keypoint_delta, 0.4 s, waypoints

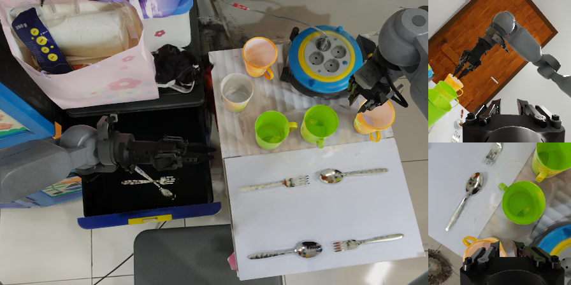R 342 980 355, 2 100 -8, -66 7 75, 26. L -9 879 215, 99 -14 -5, -13 -70 -70, 30. Camera 1373, 0 97 26, 100 0 0

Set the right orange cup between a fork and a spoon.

R523489531521496499510501501 L500500500500496497501503503
